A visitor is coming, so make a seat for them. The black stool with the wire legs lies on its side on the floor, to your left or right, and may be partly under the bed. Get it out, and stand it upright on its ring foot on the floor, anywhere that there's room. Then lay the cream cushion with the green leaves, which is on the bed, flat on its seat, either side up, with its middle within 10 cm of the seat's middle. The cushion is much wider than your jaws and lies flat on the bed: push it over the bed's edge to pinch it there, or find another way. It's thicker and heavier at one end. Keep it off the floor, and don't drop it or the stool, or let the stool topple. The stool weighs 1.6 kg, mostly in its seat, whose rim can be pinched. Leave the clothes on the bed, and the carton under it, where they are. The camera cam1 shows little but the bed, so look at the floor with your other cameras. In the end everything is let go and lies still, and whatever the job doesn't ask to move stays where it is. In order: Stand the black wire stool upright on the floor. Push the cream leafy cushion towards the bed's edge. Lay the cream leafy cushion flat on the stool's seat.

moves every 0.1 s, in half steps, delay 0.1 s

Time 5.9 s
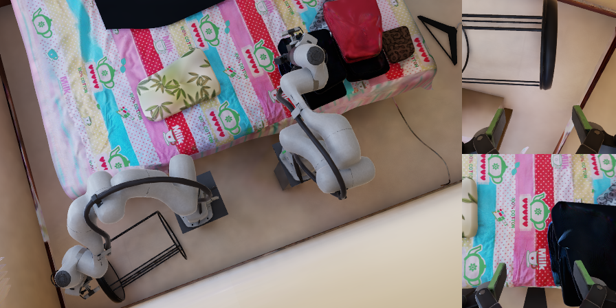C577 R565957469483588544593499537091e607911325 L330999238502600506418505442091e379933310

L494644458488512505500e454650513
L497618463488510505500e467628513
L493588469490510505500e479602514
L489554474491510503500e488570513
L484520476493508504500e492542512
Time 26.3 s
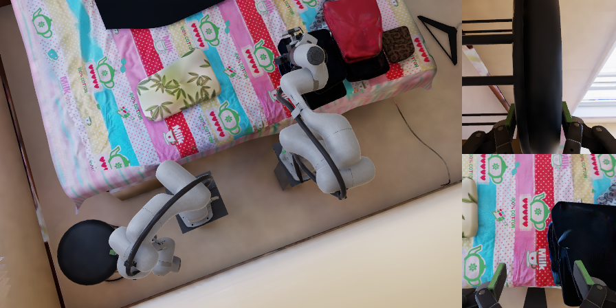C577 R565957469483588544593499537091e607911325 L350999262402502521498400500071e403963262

L509488490500498506520
L507486492500498506510
L506488495500498506500
L504492499
L504496501
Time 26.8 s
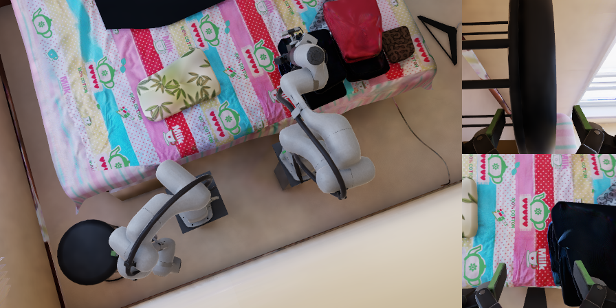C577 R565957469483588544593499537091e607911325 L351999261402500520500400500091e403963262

hold
L503502503
L503502505
L501502504
L499502504
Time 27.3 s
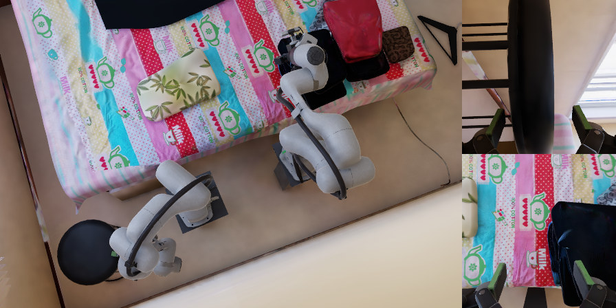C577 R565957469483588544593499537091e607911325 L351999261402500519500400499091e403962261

hold
L515500500497500491500
L530498497495500482500
L555498492493500469500
L573492487491502455500
L571462494488502450500
L560434504489502448500
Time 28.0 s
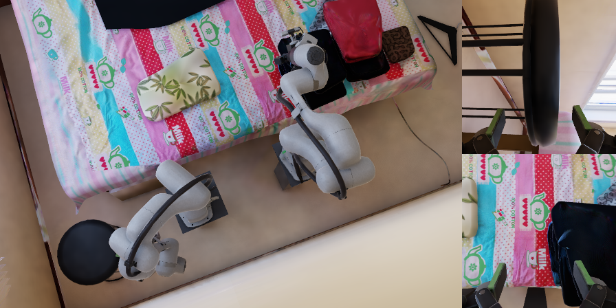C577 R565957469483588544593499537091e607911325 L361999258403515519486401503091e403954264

L532392520492502451500
L513362533495500455500
L502340542496498457500
L501330546496498457500
L502366540499496470500
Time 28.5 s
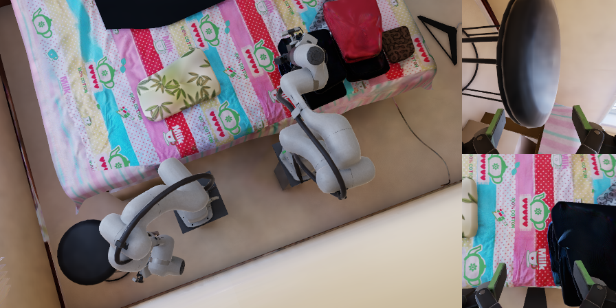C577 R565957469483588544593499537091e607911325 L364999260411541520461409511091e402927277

L504364541500494473500
L509364540500494473500
L510374535500494473500
L505376533499494477500
L504406528500492485500
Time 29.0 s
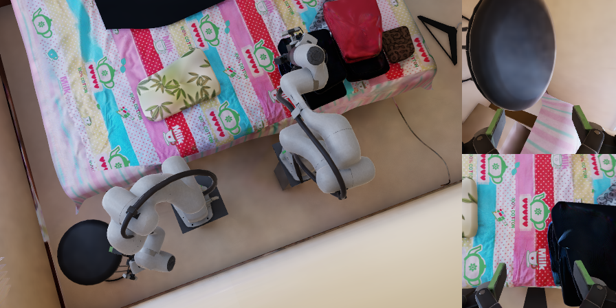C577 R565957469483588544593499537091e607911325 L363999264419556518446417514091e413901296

L507438525502492492500
L511466520504494495500
L512484514506494495500
L509492511506496495500
L506492508505496497500
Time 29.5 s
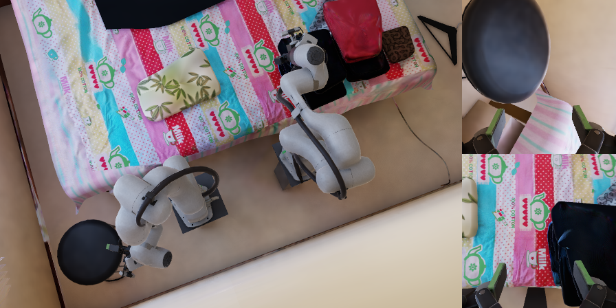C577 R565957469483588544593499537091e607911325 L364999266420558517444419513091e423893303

L502490507
L501490504
L501492502
L500496500
hold
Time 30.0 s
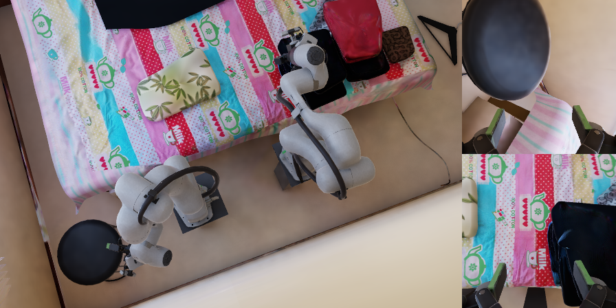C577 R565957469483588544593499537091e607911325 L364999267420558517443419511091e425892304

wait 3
R499498502e499498502
R495492509e499488510
R488484517e497476524
R479472533499500498500e495458543
R468462551497500497500e491438564
R452454567495498496500e487420590
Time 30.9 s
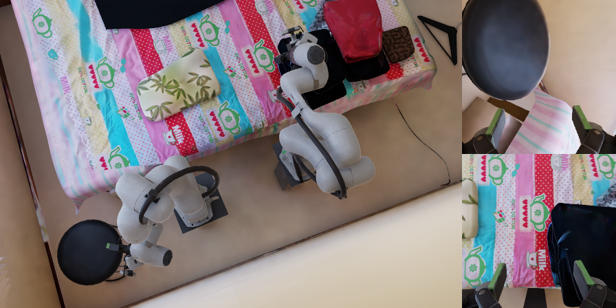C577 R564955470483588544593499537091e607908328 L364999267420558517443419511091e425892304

R438452586492498493500e480404613
R423452600492498493500e469396635
R406454616490498491500e459394655
R389460629490498491500e445398672
R372470639490498491500e432406688
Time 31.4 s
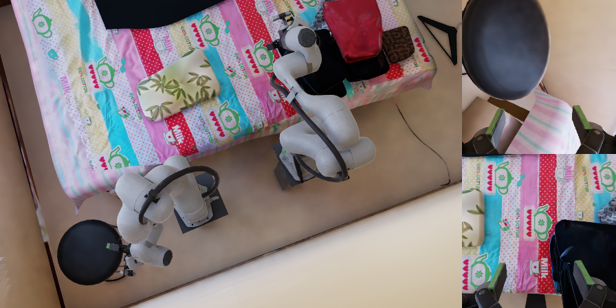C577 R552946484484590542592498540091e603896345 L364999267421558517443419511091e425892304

R354482648490498491500e418420701
R335496650491496489500e405436709
R318514651491494489500e390456715
R299532650492494491500e376478715
R285554643492494491500e364502713
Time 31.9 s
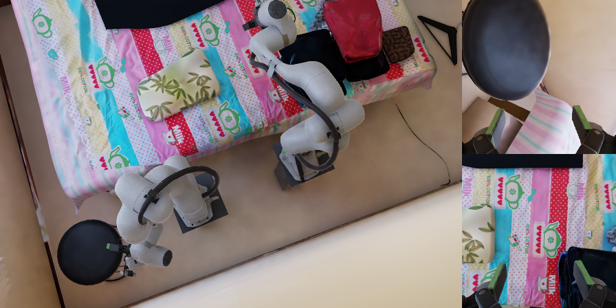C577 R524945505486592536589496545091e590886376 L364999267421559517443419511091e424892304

R273574633492494493500e355528707
R334558600495496494500e391530653
R328572590495496496500e387548645
R321586579495496496500e381566637
R295608569495494496500e364588636
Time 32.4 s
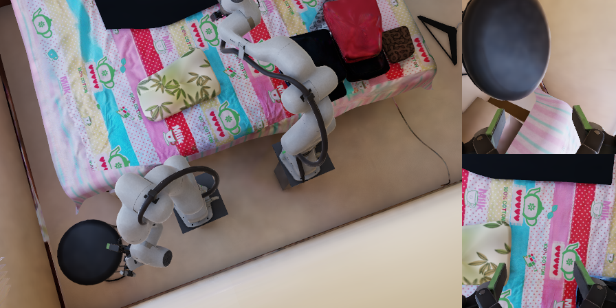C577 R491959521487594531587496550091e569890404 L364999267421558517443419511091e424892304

R277636557495494496500e352612637
R335608546e385594601
R342618539497498497500e388608591
R343624527496498499500e391620582
R333640514496496499500e387636574
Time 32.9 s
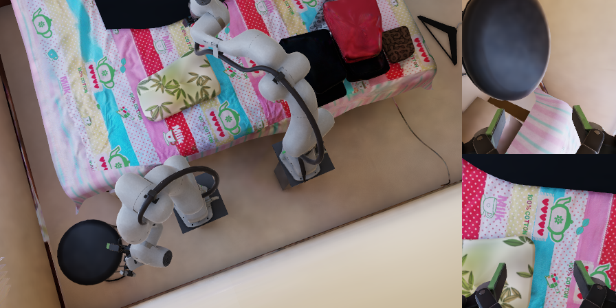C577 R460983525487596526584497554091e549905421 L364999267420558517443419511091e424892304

R327660497496496499500e385652567
R337668486496498499500e389660554
R353662480496498501500e401660543
R374648480496500501500e415654531
R393630482e430644523
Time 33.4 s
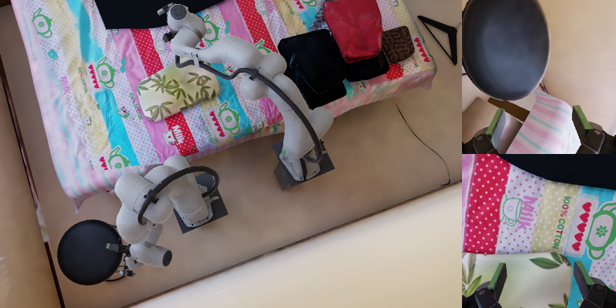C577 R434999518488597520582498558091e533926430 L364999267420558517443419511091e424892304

R410612481499502502500e443630514
R428590482499502502500e458610508
R443568487e467590505
R459542496e478566504
R472518502e487546502
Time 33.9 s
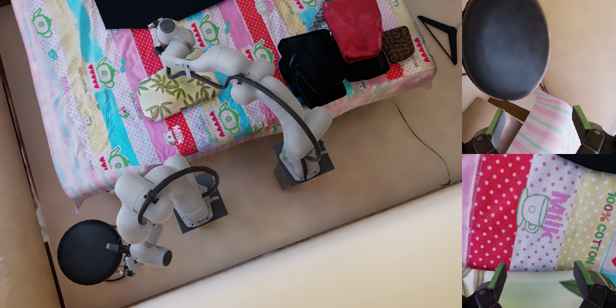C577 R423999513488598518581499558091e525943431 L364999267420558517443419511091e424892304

R481502507
R486496506
R489496503
R491498501
R494500500
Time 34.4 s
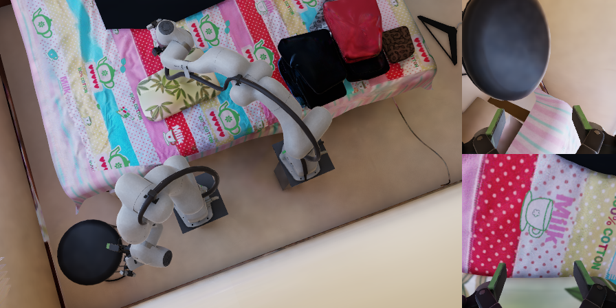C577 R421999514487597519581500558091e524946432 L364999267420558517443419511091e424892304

R494500500
hold
hold
hold
hold
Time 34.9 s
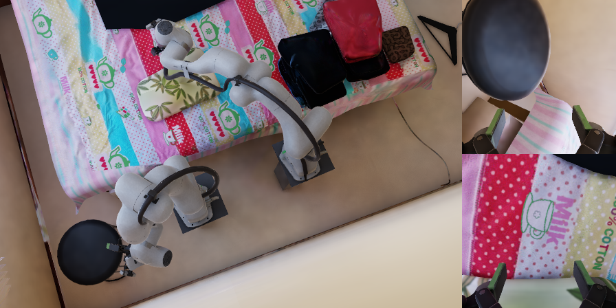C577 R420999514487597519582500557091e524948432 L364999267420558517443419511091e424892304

hold
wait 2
R507522498
R511544499
R515566498498498499500
R516580501
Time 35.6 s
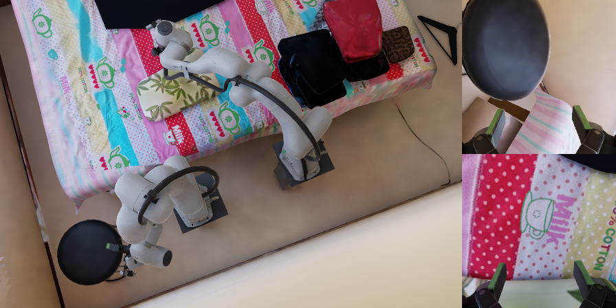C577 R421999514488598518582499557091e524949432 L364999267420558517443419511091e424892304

R521578498
R525570495
R531546482
R534526471
R547508462499502502500
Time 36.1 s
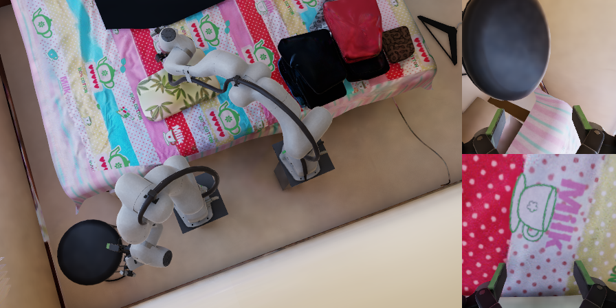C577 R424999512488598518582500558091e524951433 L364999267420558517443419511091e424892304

R561494458498508499500
R580486458496516499500
R596484458497522497500
R612484461497528497500
R622486458495532496500
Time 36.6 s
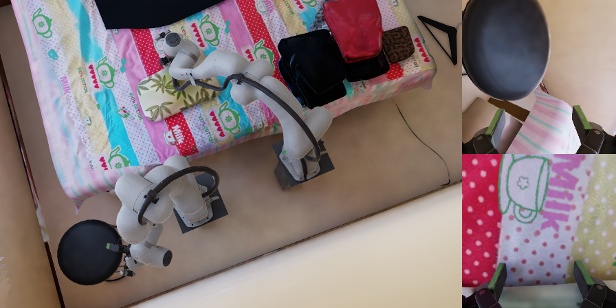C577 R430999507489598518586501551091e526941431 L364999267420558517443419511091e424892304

R628488449493536496500
R630488444491538495500
R631488435490540497500
R626488430490540497500
R624488423490540499500
